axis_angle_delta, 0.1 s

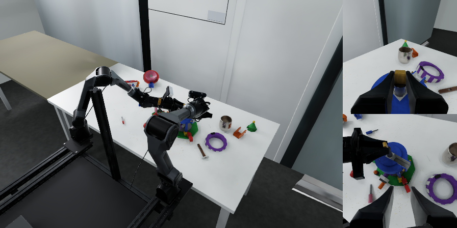R 322 -206 219, 51 39 -76, 45 -88 -15, 26. L 412 -87 162, 64 -72 -26, -75 -66 1, 18. Camera -458 -636 948, 63 45 -63, 59 -81 1

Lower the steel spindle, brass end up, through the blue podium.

right position: 0.0 0.0 0.0; rotation: -0.74 -0.10 0.66 0.1
left position: -0.1 -0.1 -0.2; rotation: 0.72 0.65 -0.24 0.4; gripper: 0.4
